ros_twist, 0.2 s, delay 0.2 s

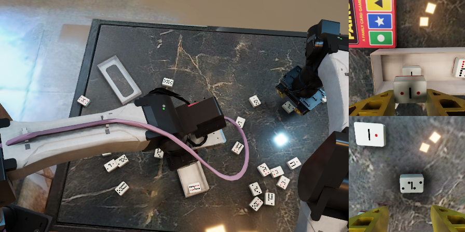R 482 -293 56, 6 -4 -100, -60 -80 0, 41. L 266 -55 80, 11 -15 -98, -83 -56 0, 28. Camera 96 -82 729, 36 10 -93, 28 -96 0

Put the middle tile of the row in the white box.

right_twist: {linear: {x: 0.009, y: -0.010, z: -0.066}, angular: {x: 0.00, y: -0.03, z: 0.00}}
right_gripper: {position: 0.041}
left_twist: {linear: {x: 0.003, y: -0.015, z: -0.057}, angular: {x: -0.11, y: -0.07, z: -0.03}}
left_gripper: {position: 0.025}
